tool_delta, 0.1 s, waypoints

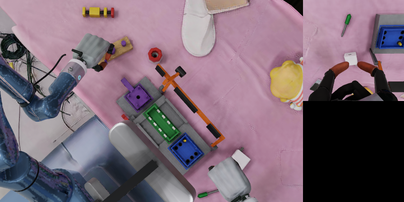R 204 1236 -32, 21 96 17, -65 1 76, 18, tips 28 106 111, 23 121 137, 4 69 73, -14 77 68, -33 79 67. L -143 1293 322, 22 97 -13, 43 3 90, 7, tips -19 99 107, -2 108 144, 7 71 81, 25 77 72, 45 80 77. Camera 1374, 0 99 15, 100 0 0

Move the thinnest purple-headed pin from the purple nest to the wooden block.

R500501500500501500506t500500499i500499500r500500500 L515504501500500499493t500500500l500500500
